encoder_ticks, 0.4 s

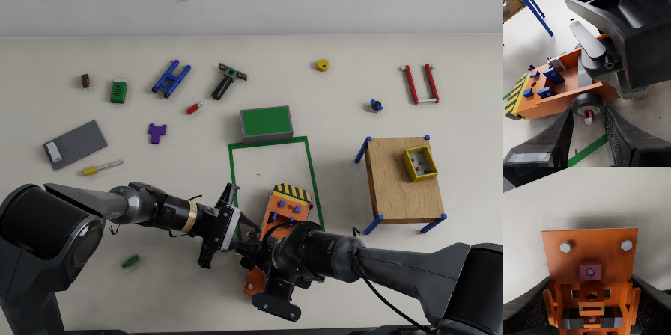R joints 58 101 -45 3 30 -106, 155 -40 31, 7 16 -98, 31 93 17, 80. L joints -27 119 -42 86 -49 0, 221 3 34, -8 -79 -61, -86 37 -35, 35. Camera 3 3 850, 41 -1 -91, -2 -100 0
2708,3198,1536,2087,2386,837,80,1746,3403,1569,3028,1485,2044,35

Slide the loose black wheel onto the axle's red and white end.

2708,3198,1536,2087,2386,837,39,1748,3394,1570,3037,1493,2034,49
